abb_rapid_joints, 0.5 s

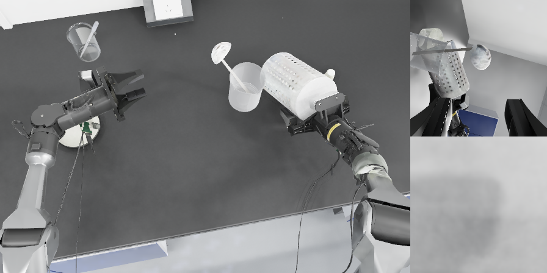R joints -25 119 -67 -76 -34 54, 509 -396 84, 84 22 -50, 25 -97 -2, 99. L joints -9 151 -138 -92 63 -6, 575 9 209, 31 -95 -4, 23 3 97, 42. Camera 98 -55 990, 38 -7 -92, -19 -98 0
T_ROB_R: MoveAbsJ [-24.8,119.2,-67.4,-76.1,-34.2,54.1], vmax, fine, tool0;
T_ROB_R: g_MoveTo 98.6;
T_ROB_L: MoveAbsJ [-9.5,150.9,-137.5,-91.7,63.1,-6.4], vmax, fine, tool0;
T_ROB_L: g_MoveTo 41.6;

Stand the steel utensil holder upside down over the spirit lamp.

T_ROB_R: MoveAbsJ [-24.7,118.4,-67.4,-76.2,-32.4,54.0], vmax, fine, tool0;
T_ROB_L: g_MoveTo 41.9;
